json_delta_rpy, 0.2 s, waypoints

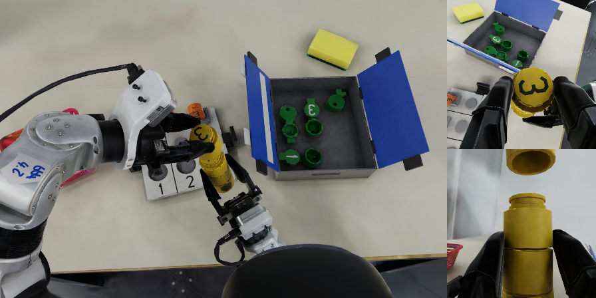R 280 57 159, 75 47 47, 47 -87 13, 41. L 287 79 265, 29 -83 -49, -91 -39 13, 31. Camera 76 54 682, 41 -2 -91, -4 -100 0

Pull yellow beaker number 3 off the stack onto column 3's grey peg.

{"right": {"grip": 0.00}, "left": {"position": {"x": 3.2, "y": 6.8, "z": 16.9}, "rotation": {"roll": 0.9, "pitch": 0.8, "yaw": 0.8}, "grip": 0.00}}
